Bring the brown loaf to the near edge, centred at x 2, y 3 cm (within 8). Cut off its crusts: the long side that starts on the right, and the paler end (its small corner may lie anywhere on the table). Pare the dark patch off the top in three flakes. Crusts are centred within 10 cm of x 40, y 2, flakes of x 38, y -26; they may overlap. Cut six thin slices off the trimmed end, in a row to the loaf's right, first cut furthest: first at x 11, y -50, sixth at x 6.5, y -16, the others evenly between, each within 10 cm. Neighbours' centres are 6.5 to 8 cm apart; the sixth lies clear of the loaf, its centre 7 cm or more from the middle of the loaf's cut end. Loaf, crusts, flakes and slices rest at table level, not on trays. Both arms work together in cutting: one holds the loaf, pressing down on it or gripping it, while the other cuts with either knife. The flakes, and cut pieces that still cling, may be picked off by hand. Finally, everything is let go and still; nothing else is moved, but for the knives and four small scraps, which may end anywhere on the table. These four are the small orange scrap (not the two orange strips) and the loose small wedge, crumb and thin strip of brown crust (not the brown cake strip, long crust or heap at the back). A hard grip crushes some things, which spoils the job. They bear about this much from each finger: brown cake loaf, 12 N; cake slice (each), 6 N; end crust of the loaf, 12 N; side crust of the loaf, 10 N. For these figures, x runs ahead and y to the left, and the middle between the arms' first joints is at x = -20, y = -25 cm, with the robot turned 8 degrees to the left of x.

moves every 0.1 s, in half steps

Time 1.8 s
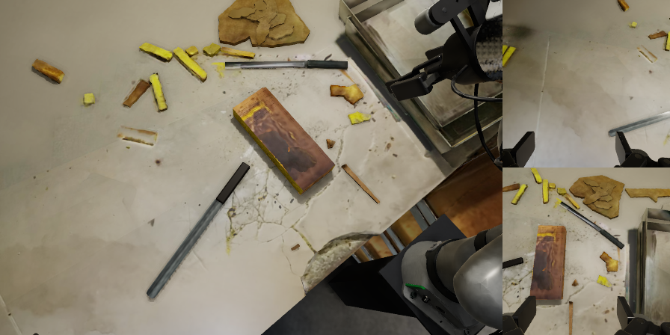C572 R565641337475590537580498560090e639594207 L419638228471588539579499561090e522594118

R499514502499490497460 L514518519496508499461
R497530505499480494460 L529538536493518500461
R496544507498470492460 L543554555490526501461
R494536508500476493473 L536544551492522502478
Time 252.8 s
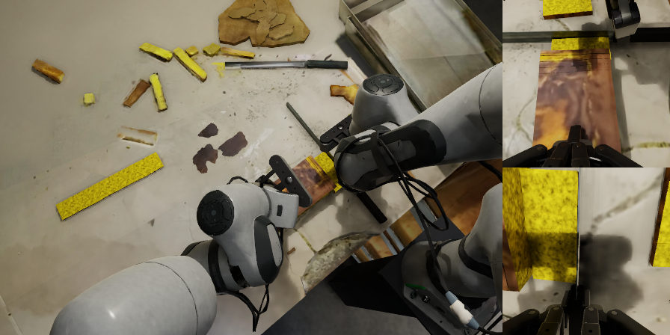C572 R567734309510595471579510561017e591570275 L521724302540587527555501416001e461587215

R495488497 L504496501499494497500
R495484497 L504496501499494497500
R497482498 L504496501499494497500
R495478497 L504496501499494497500
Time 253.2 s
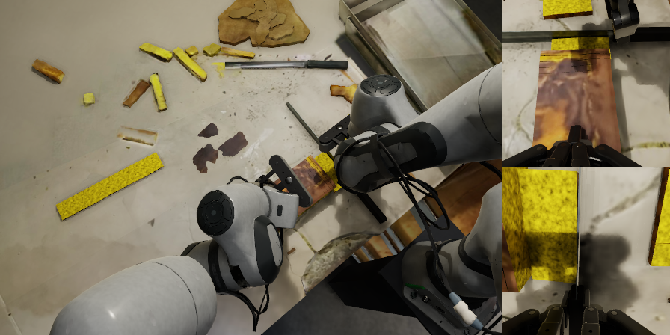C572 R567734309511595472579509561017e591570275 L521724302540587527555501416001e461587215

R494476494 L504496501499494497500
R494474494497498505490 L504496501499494497500
R494472494496500507490 L504496501499494497500
R494474494496500507490 L504496501499494497500
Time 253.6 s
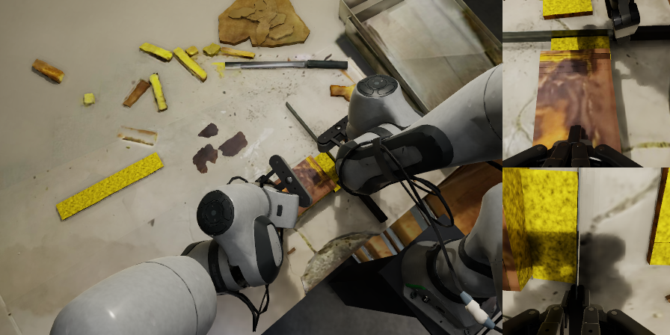C572 R567733309513595473579507562017e592570275 L521724302540587527555501416001e461587215

R494476494496500509490 L504496501499494497500
R494478494496500509490 L504496501499494497500
R496478495496500509490 L504496501499494497500
R497478493496500509490 L504496501499494497500
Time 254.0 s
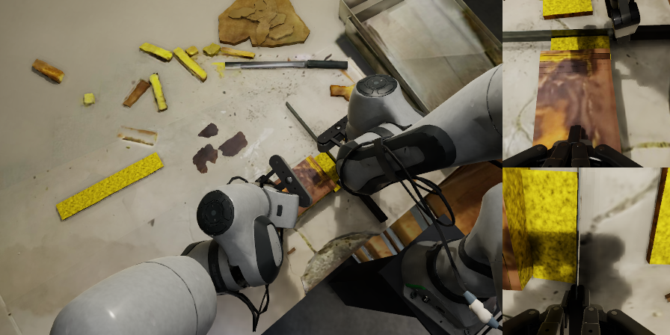C572 R567732309513595473579506562017e593569275 L521724302540587527555501416001e461587215

R496478492496500509490 L504496501499494497500
R496480492496500509490 L504496501499494497500
R493484493496500509490 L504496501499494497500
R493490493497500508490 L504496501499494497500
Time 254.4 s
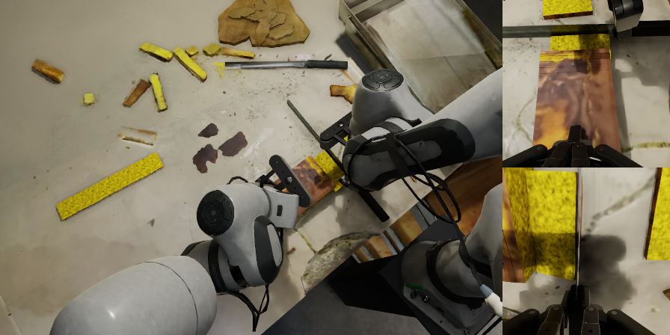C572 R567730309511595471579510561017e599569275 L521724302540587527555501416001e461587215

R494496494 L504496501499494497500
R494500494 L504496501499494497500
R495502497 L504496501499494497500
R495504497 L504496501499494497500
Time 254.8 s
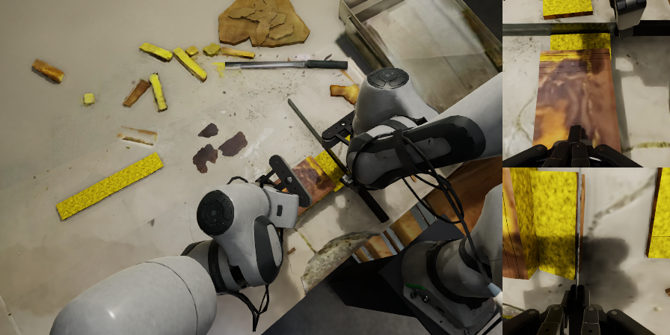C572 R567729309509595470579512560017e601569275 L521724302540587527555501416001e461587215

R497504498 L504496501499494497500
R495502497 L504496501499494497500
R493500496 L504496501499494497500
R493498496 L504496501499494497500
R493494496 L504496501499494497500
R492492494 L504496501499494497500
R492490494 L504496501499494497500
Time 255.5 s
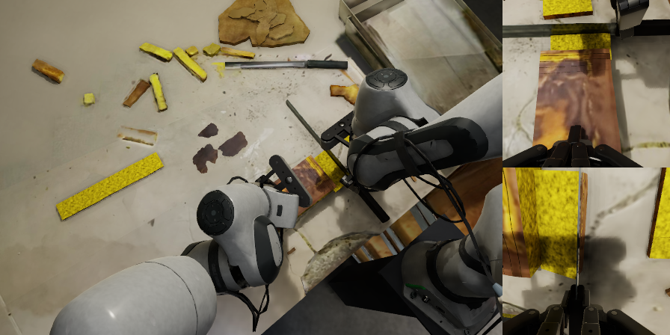C572 R566729308509595471578511562017e602568275 L521724302540587527555501416001e461587215

R492490494 L504496501499494497500
R491490496 L504496501499494497500
R489488498 L506496499499494497500
R489488498 L506496499499494497500
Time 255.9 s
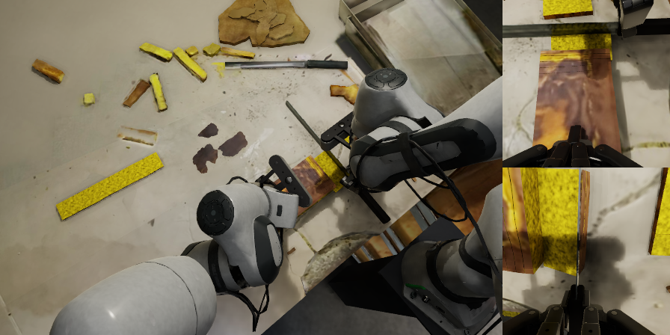C572 R566728308510595470578511562017e604568275 L521724302540587527555501416001e461587215

R487488498 L506496499499494497500
R487488498 L506496499499494497500
R493490500 L506496499499494497500
R502494501 L506496499499494497500
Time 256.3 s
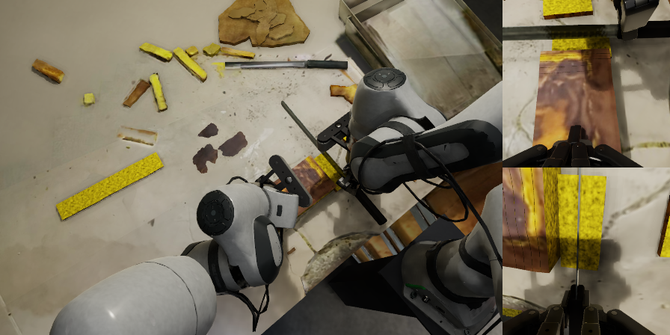C572 R563726306508595470577513562017e607568275 L521724302540587527555501416001e461587215

R505496503 L506496499499494497500
R507498504 L506496499499494497500
R510498507 L506496499499494497500
R512500508 L506496499499494497500
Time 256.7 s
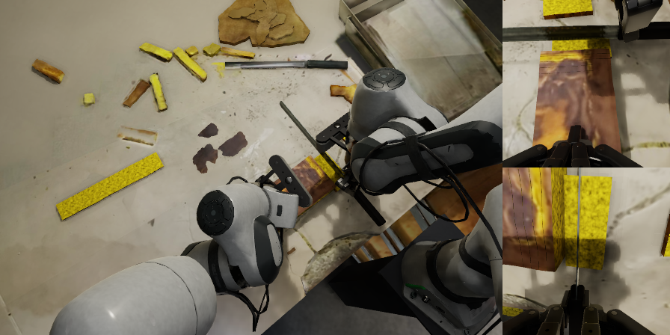C572 R562725306508595470577513562017e609568274 L521724302540587527555501416001e461587215

R513502509 L506496499499494497500
R513502509 L506496499499494497500
R513502509 L506496499499494497500
R512502508 L506496499499494497500
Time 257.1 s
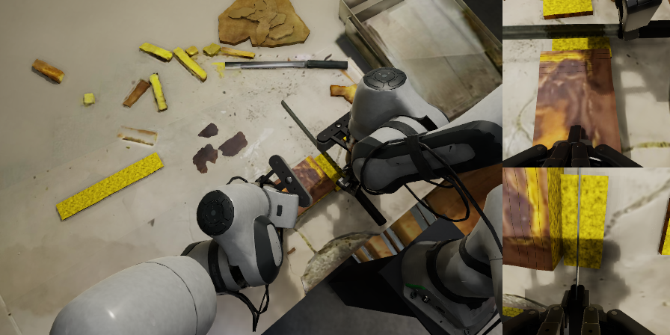C572 R563725306508595470578513562017e609568274 L521724302540587527555501416001e461587215

R508502506 L506496499499494497500
R507502504 L506496499499494497500
R502502504 L506496499499494497500
R502502504 L506496499499494497500
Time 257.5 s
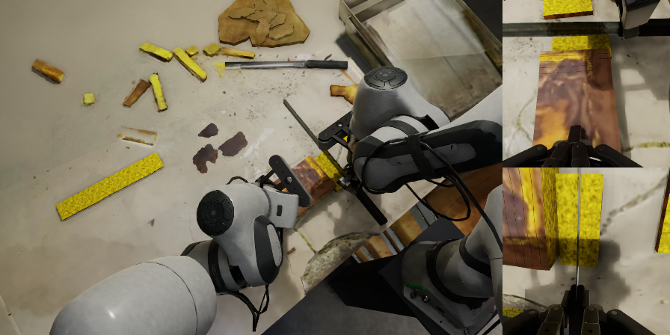C572 R564725306509595470578512561017e609568274 L521724302540587527555501416001e461587215

R502502504 L506496499499494497500
R512504511 L506496499499494497500
R522506517 L506496499499494497500
R532506524 L506496499499494497500
R539508528 L506496499499494497500
R540508530 L506496499499494497500
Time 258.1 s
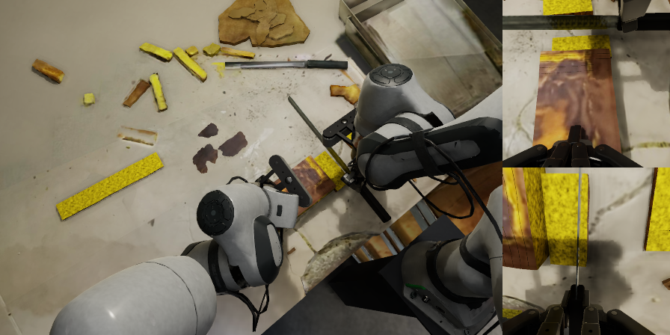C572 R566725308509595471579511560017e610568274 L521724302540587527555501416001e461587215

R542508531 L506496499499494497500
R532508524 L506496499499494497500
R521506519 L506496499499494497500
R514506514501494498490 L506496499499494497500
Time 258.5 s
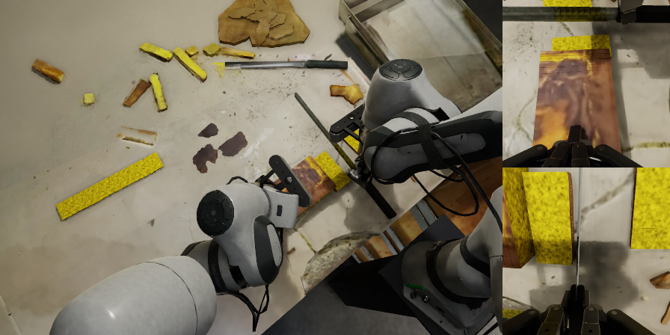C572 R570726311508595470580512559017e611568274 L521724302540587527555501416001e461587215

R511506512501494498490 L506496499499494497500
R509512511501494498490 L506496499499494497500
R509518511 L506496499499494497500
R508524510 L506496499499494497500
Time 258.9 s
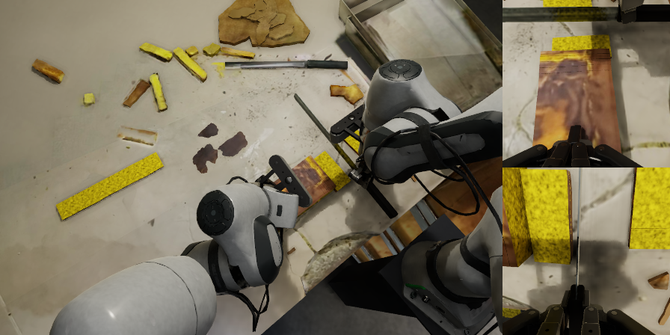C572 R571726311509595470579511560017e610568274 L521724302540587527555501416001e461587215

R505528511 L506496499499494497500
R499532509 L506496499499494497500
R497534508 L506496499499494497500
R498534511 L506496499499494497500
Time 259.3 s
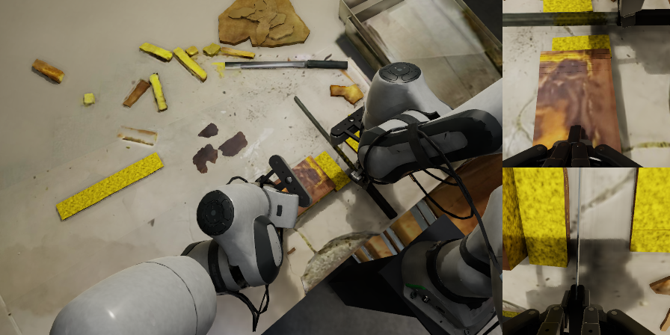C572 R571729311508595470579513561017e605568275 L521724302540587527555501416001e461587215

R499534512 L506496499499494497500
R500526514 L506496499499494497500
R501518517 L506496499499494497500
R498512518 L506496499499494497500
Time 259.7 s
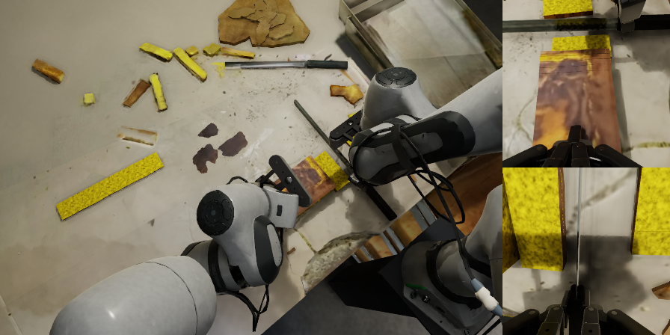C572 R572732310510595470578511561017e598569276 L521724302540587527555501416001e461587215

R494508516 L506496499499494497500
R489506509 L506496499499494497500
R484506506 L506496499499494497500
R483508501 L506496499499494497500
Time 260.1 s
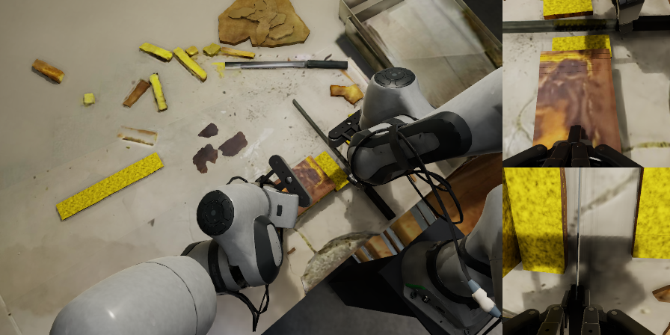C572 R571732310509595470578512561017e597569276 L521724302540587527555501416001e461587215

R479508498 L506496499499494497500
R481508497 L506496499499494497500
R481508497 L506496499499494497500
R482508498 L506496499499494497500
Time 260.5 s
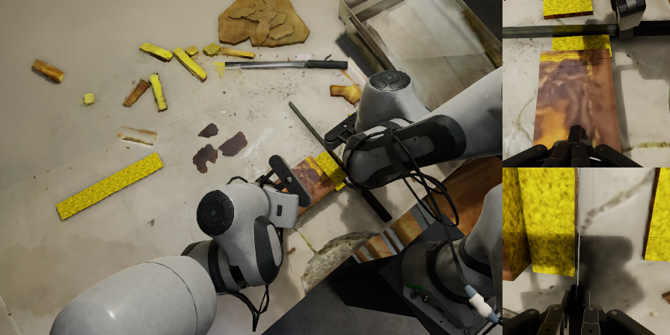C572 R569732309509595470578512562017e596569275 L521724302540587527555501416001e461587215

R482508498 L506496499499494497500
R484506499 L506496499499494497500
R484506499 L506496499499494497500
R482506498 L506496499499494497500
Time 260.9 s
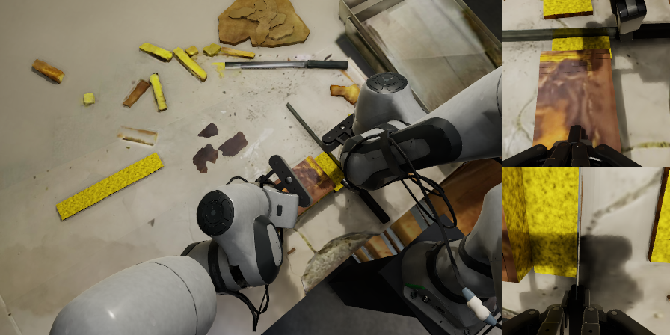C572 R568732308509595470577512562017e595569275 L521724302540587527555501416001e461587215

R480506494 L506496499499494497500
R480504494 L506496499499494497500
R481504497 L506496499499494497500
R481504497 L506496499499494497500
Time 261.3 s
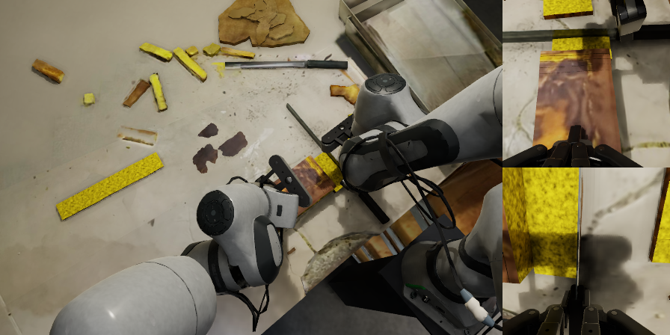C572 R568733308510595470578511562017e594569275 L521724302540587527555501416001e461587215

R481502497 L506496499499494497500
R481502497 L506496499499494497500
R481502497 L506496499499494497500
R482502498 L506496499499494497500
R482502498 L506496499499494497500
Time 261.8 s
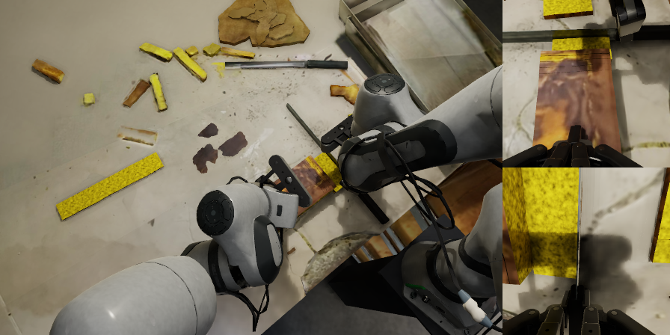C572 R567733308510595470578511562017e593569275 L521724302540587527555501416001e461587215

R482502498 L506496499499494497500
R483502496 L506496499499494497500
R483502496 L506496499499494497500
R483500496 L506496499499494497500
R483500496 L506496499499494497500
R483500496 L506496499499494497500
R482500495 L506496499499494497500
R480498494 L506496499499494497500
R480496494 L506496499499494497500
R480492494 L506496499499494497500
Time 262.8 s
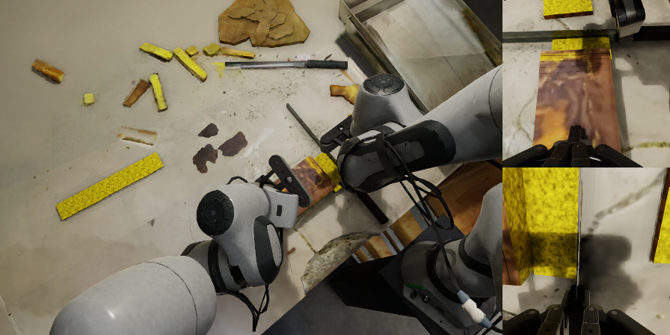C572 R567733308510595471578511561017e593569275 L521724302540587527555501416001e461587215

R480490494 L506496499499494497500
R480486494 L506496499499494497500
R482484495 L506496499499494497500
R480480494 L506496499499494497500
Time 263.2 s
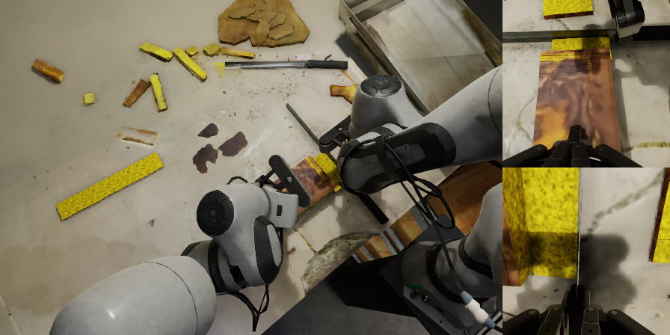C572 R567733308512595472578509562017e593569275 L521724302540587527555501416001e461587215

R480478494 L506496499499494497500
R480476491498502506490 L506496499499494497500
R480474491497502508490 L506496499499494497500
R478472490497502508490 L506496499499494497500
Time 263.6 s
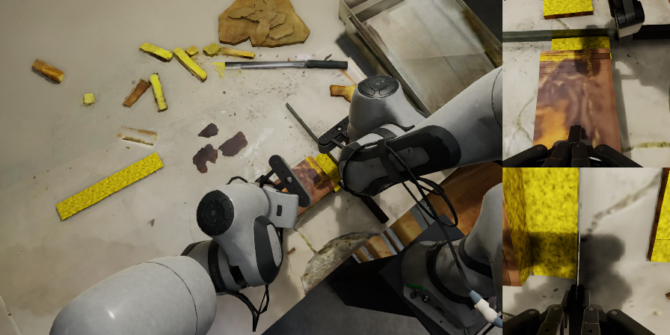C572 R567732309513595473578507562017e594569275 L521724302540587527555501416001e461587215

R478472490496502509490 L506496499499494497500
R479470488496502509490 L506496499499494497500
R479470488496502509490 L506496499499494497500
R477470487496502509490 L506496499499494497500
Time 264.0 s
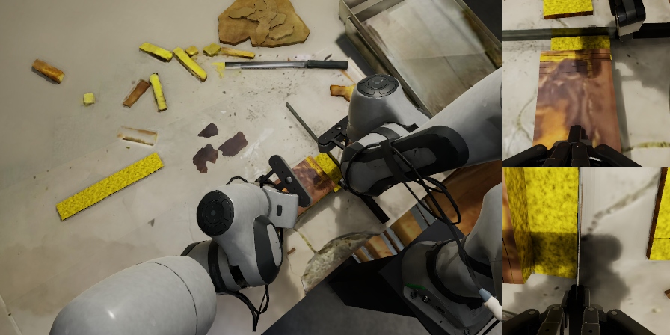C572 R567731309514595473578506562017e596569275 L521724302540587527555501416001e461587215

R476470486496502509490 L506496499499494497500
R476470486496502509490 L506496499499494497500
R476470486496502509490 L506496499499494497500
R474470485496502509490 L506496499499494497500
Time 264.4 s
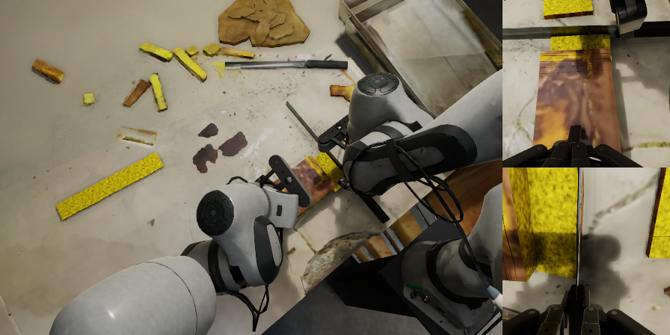C572 R567730308514595472578507562017e599569275 L521724302540587527555501416001e461587215

R474470485496500509490 L506496499499494497500
R474470485496500509490 L506496499499494497500
R472470484496500509490 L507496500499494497500
R472472484498500511490 L507496500499494497500
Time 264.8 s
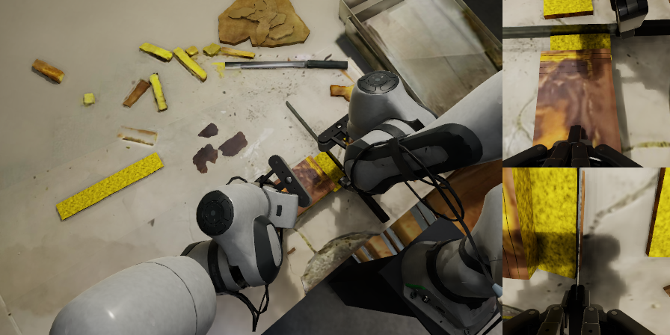C572 R566729308514595472578507562017e600569275 L521724302540587527555501416001e461587215

R472472481498500511490 L507496500499494497500
R472472481498502511490 L507496500499494497500
R472474481498502511490 L507496500499494497500
R473476482498500511490 L507496500499494497500
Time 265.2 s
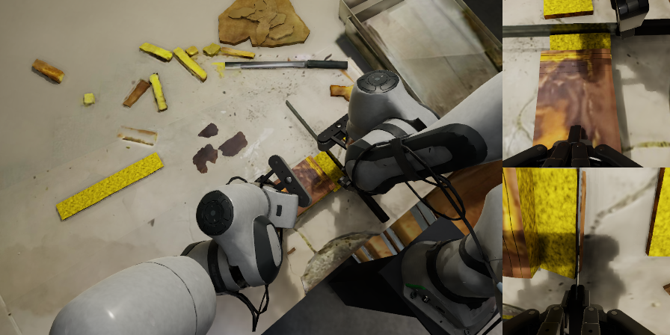C572 R566729308514595472579507562017e601568275 L521724302540587527555501416001e461587215

R473476482498500511490 L507496500499494497500
R476478482498500511490 L507496500499494497500
R476478482496500509490 L507496500499494497500
R476478482496500509490 L507496500499494497500
R476478482496500509490 L507496500499494497500
R476478482496500509490 L507496500499494497500
R476478482496500509490 L507496500499494497500
R476478482496500509490 L507496500499494497500
R475476481496500509490 L507496500499494497500
R475474481496500509490 L507496500499494497500
R475474481496500509490 L507496500499494497500
R473472479498500511490 L507496500499494497500
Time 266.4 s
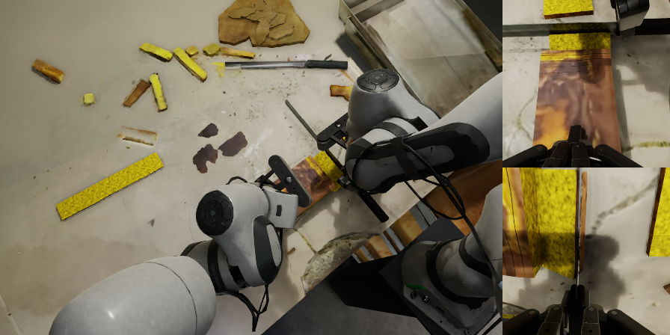C572 R566728308513595472578507562017e602568275 L521724302540587527555501416001e461587215

R473472479499500509490 L507496500499494497500
R474472478499500509490 L507496500499494497500
R474472478498500511490 L507496500
R476474479496500509490 L507496500
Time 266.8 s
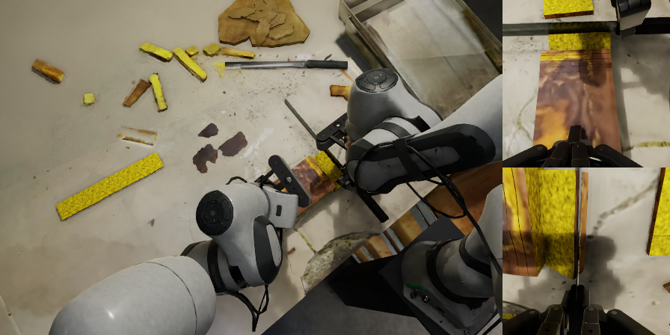C572 R565727308514595472578507562017e604568274 L521724302540587527555501416001e461587215

R476476479496500509490 L507496500
R477478480496500509490 L507496500
R479480481497500508490 L507496500
R480480479497500508490 L507496500
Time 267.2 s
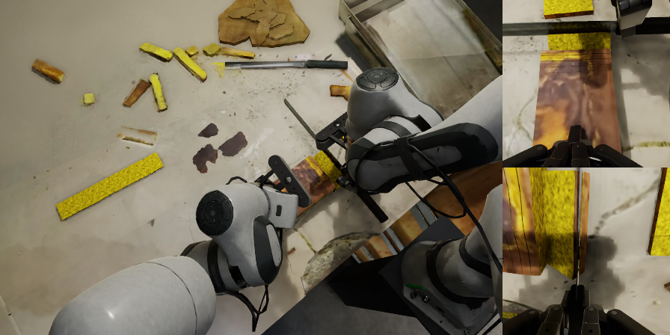C572 R565727308513595472578507562017e604568274 L521724302540587527555501416001e461587215

R480480479497500508490 L507496500
R482480481497500508490 L507496500
R482480481497500508490 L507496500
R482482481497500508490 L507496500
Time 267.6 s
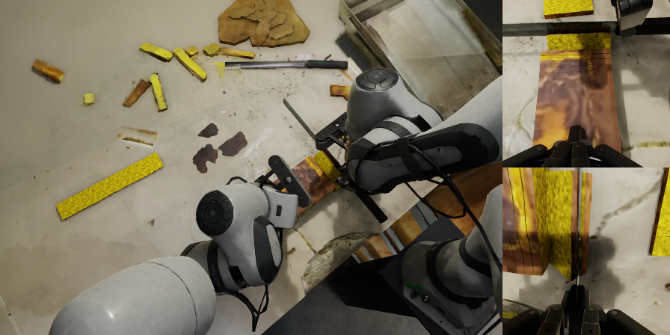C572 R564726308513595472578508562017e605568274 L521724302540587527555501416001e461587215

R483482482497502508490 L507496500
R490486486498502506490 L507496500
R497490491498502506490 L507496500
R503496495 L507496500
